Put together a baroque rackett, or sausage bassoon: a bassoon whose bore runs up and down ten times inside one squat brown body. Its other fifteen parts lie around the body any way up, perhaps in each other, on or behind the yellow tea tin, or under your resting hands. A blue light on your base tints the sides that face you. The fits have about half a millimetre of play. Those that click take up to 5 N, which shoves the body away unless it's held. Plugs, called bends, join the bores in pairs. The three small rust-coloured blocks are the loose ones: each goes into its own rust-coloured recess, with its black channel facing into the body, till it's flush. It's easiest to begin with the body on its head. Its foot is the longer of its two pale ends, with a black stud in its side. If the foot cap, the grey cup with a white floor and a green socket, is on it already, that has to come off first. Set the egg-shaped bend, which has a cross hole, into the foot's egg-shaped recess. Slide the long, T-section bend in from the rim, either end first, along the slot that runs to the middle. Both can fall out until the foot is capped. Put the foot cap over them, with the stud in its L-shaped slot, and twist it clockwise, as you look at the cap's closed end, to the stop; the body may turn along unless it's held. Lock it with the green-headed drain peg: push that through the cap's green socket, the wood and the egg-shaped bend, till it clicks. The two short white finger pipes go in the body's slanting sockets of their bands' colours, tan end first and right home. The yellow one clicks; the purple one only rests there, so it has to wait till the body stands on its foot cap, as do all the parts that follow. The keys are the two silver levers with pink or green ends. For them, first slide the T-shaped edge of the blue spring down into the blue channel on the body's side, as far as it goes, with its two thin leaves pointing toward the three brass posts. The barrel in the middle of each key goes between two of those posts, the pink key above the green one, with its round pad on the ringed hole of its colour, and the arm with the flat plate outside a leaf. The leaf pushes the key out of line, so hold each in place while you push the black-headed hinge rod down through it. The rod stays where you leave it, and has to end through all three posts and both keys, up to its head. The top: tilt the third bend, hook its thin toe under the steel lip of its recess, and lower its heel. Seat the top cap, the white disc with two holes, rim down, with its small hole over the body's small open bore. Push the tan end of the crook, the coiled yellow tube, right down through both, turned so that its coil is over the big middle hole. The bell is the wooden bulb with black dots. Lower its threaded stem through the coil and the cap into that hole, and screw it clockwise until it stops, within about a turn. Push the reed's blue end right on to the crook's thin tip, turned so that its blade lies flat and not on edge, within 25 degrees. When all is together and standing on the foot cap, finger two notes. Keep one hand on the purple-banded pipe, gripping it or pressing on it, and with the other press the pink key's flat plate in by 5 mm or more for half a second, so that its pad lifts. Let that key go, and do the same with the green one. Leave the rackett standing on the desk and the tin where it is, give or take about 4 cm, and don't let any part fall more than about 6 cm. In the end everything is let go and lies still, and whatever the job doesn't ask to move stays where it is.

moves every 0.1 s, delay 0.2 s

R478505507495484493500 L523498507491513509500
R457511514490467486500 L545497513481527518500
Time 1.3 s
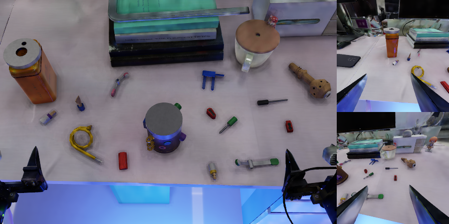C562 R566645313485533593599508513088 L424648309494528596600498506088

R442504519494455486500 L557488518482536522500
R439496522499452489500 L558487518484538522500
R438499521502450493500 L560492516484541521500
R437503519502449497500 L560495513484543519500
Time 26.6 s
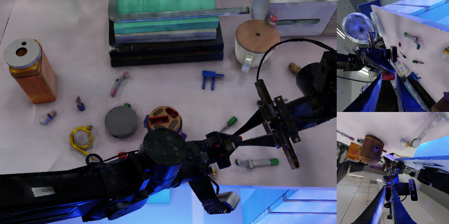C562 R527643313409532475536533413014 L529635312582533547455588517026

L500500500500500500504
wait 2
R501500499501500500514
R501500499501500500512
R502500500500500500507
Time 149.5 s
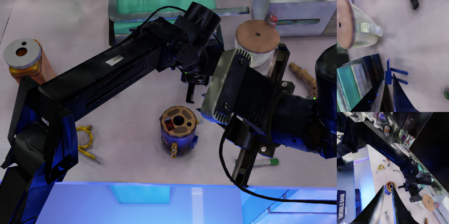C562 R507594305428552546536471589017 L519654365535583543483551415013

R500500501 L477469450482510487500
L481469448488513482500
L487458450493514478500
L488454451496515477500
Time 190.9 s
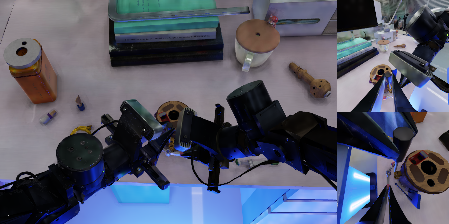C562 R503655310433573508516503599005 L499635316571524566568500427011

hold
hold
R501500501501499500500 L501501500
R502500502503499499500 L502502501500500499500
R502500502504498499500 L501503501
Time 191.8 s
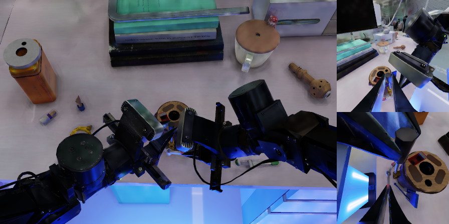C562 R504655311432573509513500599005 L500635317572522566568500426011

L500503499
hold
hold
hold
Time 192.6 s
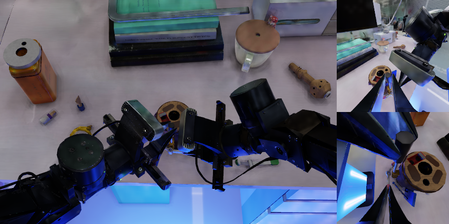C562 R505655311432573510511497599005 L500636317572523566568500426011

R501500501 L500501501
R501500503 L500502501
R500500503 L500503500
R500500503 L499503500
R501500503499500501500 L499503500
R501500504 L500503500
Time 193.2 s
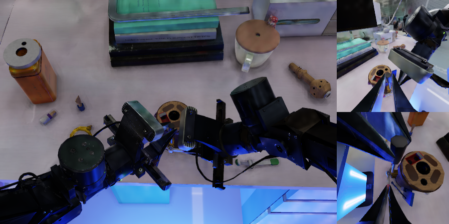C562 R505655312432573510511497599005 L500637317572523566568500426011

R501500504 L500503500
R501500503 L500503500
R501500503
R501500504
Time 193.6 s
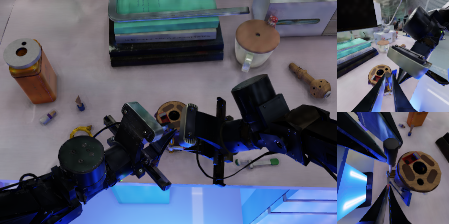C562 R505655313432573509511498599005 L500637317572522566568500427011

R501500504
R501500504
R501500504
R501500503
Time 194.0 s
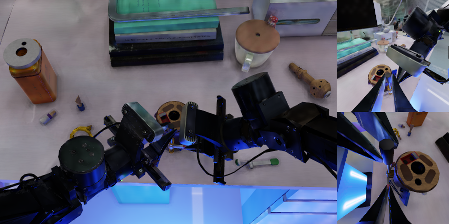C562 R505655314432573508511498599005 L500637317571522566568500427011

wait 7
L500502500
L500503500
L500503500
L500502500
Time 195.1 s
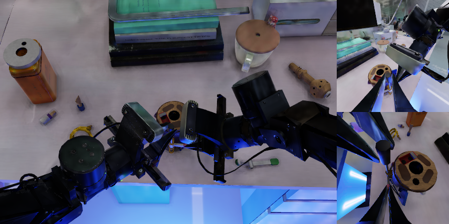C562 R505655315432573509511498599005 L500638317572523566568499427011

L500502500
L500502500
L500503500
L500502500
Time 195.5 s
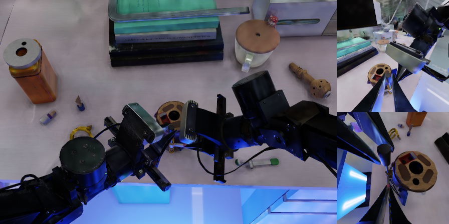C562 R505655315432573509511498599005 L500638317572523566568499427011

hold
hold
hold
hold
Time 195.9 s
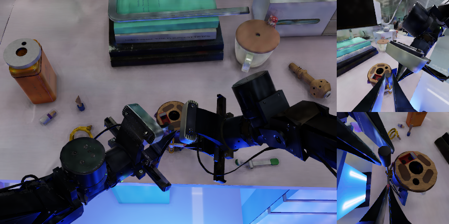C562 R505655315432573509511498599005 L500639317572523566568499427011

hold
L500502500
L500504500
L500505500
L500505499
L500505500
L500506500
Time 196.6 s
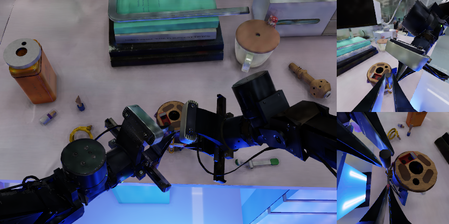C562 R505655315432573509511498599004 L500640317572522566568499427011

L500505500
L500502499
hold
hold
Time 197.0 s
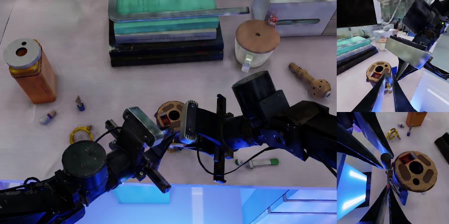C562 R505655315432573509511498599004 L500641317572522566568499427011

hold
hold
hold
L500502500
L500502500
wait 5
R500500500499500500514
R500500500499500500506
R499499498
R499500497
R499500497
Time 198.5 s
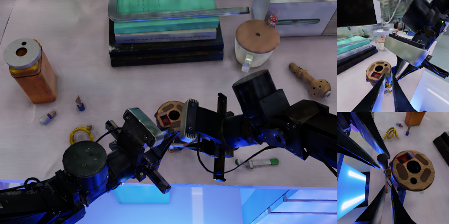C562 R506655316432573510512497599011 L500642317572523566568500427011

R499500497
R499500497
R503496497
R507492497
R510489497
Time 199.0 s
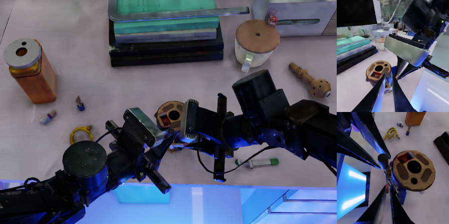C562 R506655315432573509511498599010 L500642317572523566568500427010

R510488498
R507493498
R503497498
R500499498
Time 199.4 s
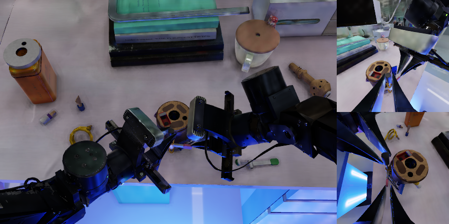C562 R509652315432573509512499599010 L500642317572523566568500427010

R500499498
R500498499
hold
hold
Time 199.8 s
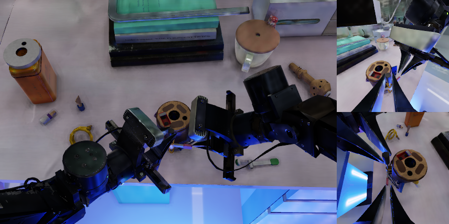C562 R509651315432573509511499599010 L500642317572523566568500427010

hold
hold
R511482494500500500505 L500500500500500500514
R522463488500500500505 L500500499500500500507
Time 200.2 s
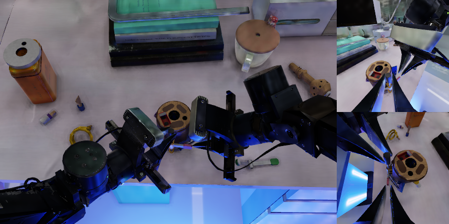C562 R509651314432573508511499599010 L500642317572523566568500427010

R526453480499499501511 L497498497
R525456474497499501509 L494494496
R521462465489503505515 L489487492
R517464460483507509511 L485482489
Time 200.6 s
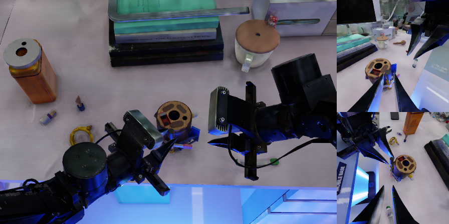C562 R517636310431572510512498599019 L499643316572525565568500426018

R517458468488514503515 L490479486
R519449479496521495511 L496481485
R522444487501527493515 L509492487496507518504
R525446489501530495511 L519501491492514534500
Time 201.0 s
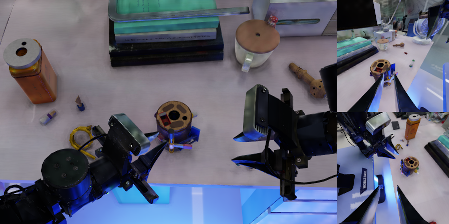C562 R523618299427568511522508597038 L495637311572523565567499426018

R526447490502532499515 L528512489490520543507
R526446491503534503510 L532523485489523546505
R518469497501523502505 L532525486489526545507
R509492503498512501500 L531522489490528542505
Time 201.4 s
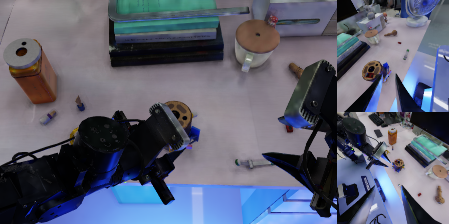C562 R531594294438568539554501584057 L505635308567556548550514414024

R502506505496505498500 L537528496490521527506
R501504504498503499500 L543533501489512513500
R501502504 L549536510489505503506
R501501504 L554535515489502498500
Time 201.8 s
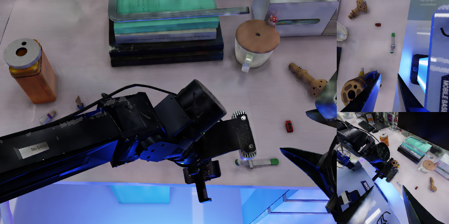C562 R535589294442567547564502577059 L520644306545587521516515402031

R501501504 L534520510493501497500
R500501503 L513504504497500497500
L504493502
L504493502
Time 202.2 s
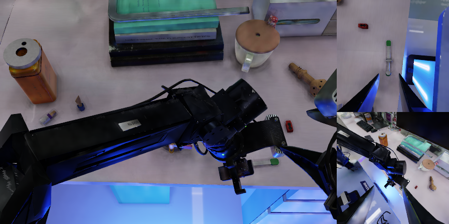C562 R535589294443567548566502575059 L534658310544590508512503401036

L503494502
L503494502
L503494502
L502495501
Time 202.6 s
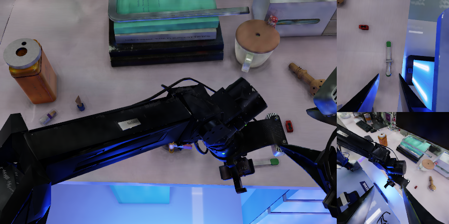C562 R535589295443567548566502575059 L534657310545589508512503401036

L501497501
hold
hold
hold
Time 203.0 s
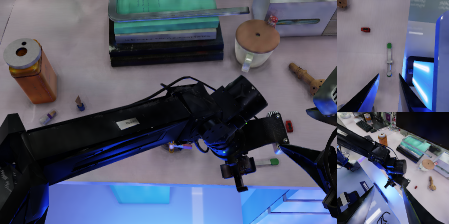C562 R535589295443567548566502575059 L535656310546588509513503401036

L505510501
L511520502
L515529502
L514531500
L512523501
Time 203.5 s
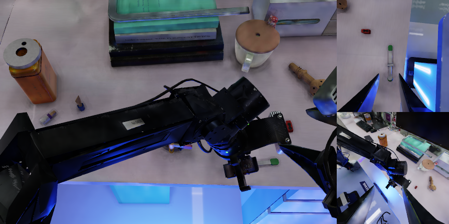C562 R535589295443567548566502575059 L537659311547588509513503401036

L509517502
L506512501
L503509500
L501507500
